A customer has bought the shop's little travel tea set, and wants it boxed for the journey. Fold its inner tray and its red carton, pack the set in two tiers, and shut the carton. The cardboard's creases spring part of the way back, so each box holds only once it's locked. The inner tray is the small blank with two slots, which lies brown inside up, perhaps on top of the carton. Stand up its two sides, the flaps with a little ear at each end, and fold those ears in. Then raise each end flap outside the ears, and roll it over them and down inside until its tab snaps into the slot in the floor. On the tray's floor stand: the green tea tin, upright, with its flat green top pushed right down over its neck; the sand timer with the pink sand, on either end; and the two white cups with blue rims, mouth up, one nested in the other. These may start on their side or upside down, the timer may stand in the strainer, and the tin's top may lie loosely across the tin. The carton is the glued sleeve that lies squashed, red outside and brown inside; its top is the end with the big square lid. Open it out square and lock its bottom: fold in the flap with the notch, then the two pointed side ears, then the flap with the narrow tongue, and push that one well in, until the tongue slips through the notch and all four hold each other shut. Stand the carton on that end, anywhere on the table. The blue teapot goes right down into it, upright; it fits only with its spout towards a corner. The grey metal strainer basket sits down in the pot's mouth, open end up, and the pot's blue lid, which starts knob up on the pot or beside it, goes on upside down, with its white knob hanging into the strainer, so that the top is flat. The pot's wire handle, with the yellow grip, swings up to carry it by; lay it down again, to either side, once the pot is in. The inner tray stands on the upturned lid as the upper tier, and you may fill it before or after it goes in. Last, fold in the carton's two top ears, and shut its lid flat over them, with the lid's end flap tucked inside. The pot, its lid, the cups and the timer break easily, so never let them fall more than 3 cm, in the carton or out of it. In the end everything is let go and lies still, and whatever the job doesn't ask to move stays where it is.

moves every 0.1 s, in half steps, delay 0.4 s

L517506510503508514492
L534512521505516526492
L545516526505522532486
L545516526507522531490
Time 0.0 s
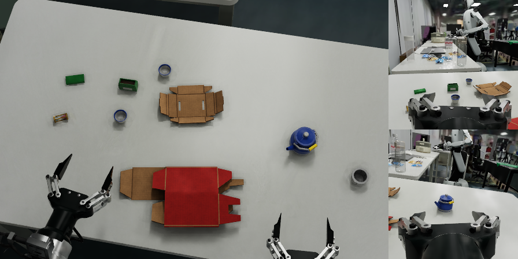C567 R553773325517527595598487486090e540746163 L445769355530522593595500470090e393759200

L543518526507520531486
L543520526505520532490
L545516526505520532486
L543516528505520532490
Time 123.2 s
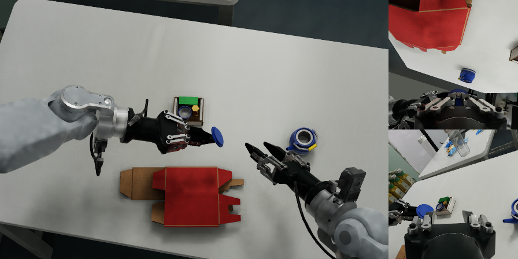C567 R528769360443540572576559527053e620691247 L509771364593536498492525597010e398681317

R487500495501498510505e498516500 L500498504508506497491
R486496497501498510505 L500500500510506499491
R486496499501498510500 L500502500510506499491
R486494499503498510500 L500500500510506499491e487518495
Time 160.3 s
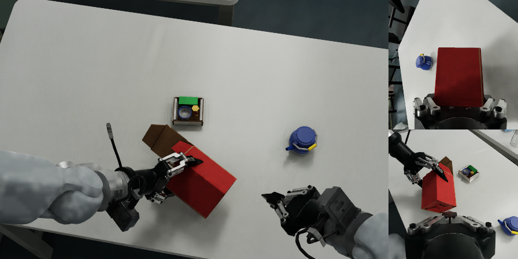C567 R529755329449573545566500575000e622687223 L498781349569566531450574454079e396658311

L511478511530524515490
L515478507530524515490
L511480507530522515490
L511482505530520517490
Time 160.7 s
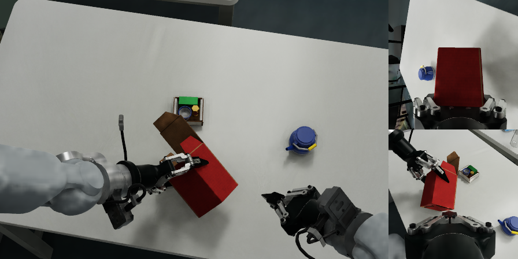C567 R529755329449573545566500575000e622687223 L500779350570565529438576479079e401654311

L511484505530516519490
L512484501532516519490e522482496
L512488499532516517490e514490499
L516486498532514515490
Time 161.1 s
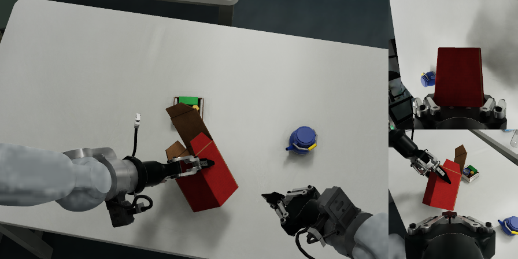C567 R529755329449573545566500575000e622687223 L502776351567567532429570505079e407649311

L516492496534512515490
L516494494536510515490e527506507
L509500493534510517490e521516512
L515500490531510513490
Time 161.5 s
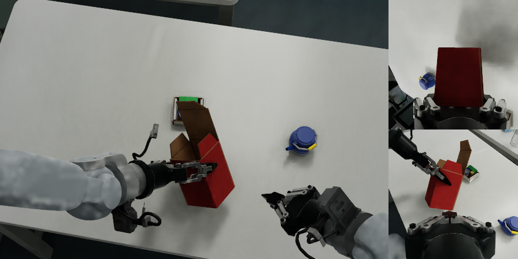C567 R529755329449573545566500575000e622687223 L503775352562568540421556527079e413645310

L515502492535508513490
L511508491535508513490e417608536
L513508493535504505490e407632533
L516508494537504504490
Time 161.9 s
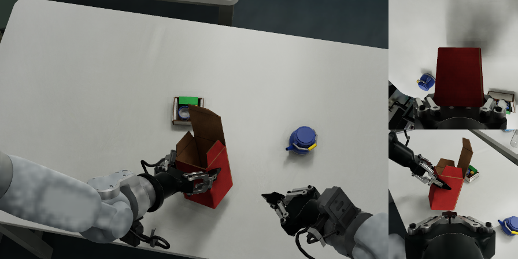C567 R529755329449573545566500575000e622687223 L505774353557563553418537544079e418648313

L513512491535504505490
L513512493535506507490e506586518
L510514497518502504507e493568509
L506516499
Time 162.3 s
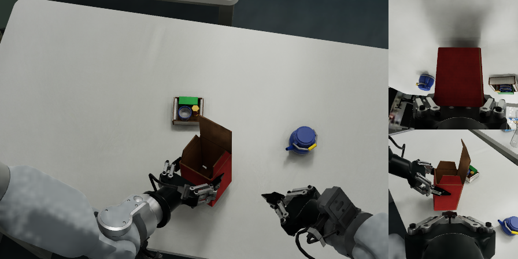C567 R529755329449573545566500575000e622687223 L506776352555552566419515556079e411664318

L505504508
L501510506502500500508e465542493
L500514504e453554491
L496512502
